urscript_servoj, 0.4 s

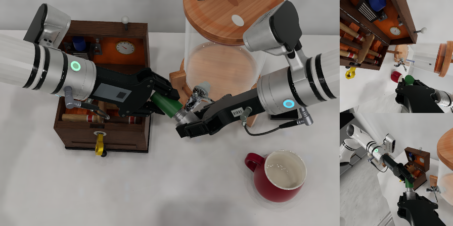R joints 41 79 -117 -79 108 62 -23, 362 -38 214, 5 72 -69, 73 -50 -47, 34. L joints -47 -94 102 66 -97 -72 -39, 398 4 227, 7 -78 -62, 30 -58 76, 29. Camera 111 6 768, 44 -2 -90, -4 -100 0
servoj([0.7242, 1.3803, -2.0454, -1.3763, 1.8915, 1.0793, -0.4022]) # right
rq_move(116) # right
servoj([-0.8274, -1.6371, 1.7795, 1.1494, -1.6865, -1.2637, -0.6806]) # left
rq_move(134) # left

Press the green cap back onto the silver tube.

servoj([0.7238, 1.3804, -2.0454, -1.3789, 1.8887, 1.0777, -0.3991]) # right
rq_move(174) # right
servoj([-0.8053, -1.6518, 1.7967, 1.2063, -1.6632, -1.2385, -0.7210]) # left
rq_move(215) # left
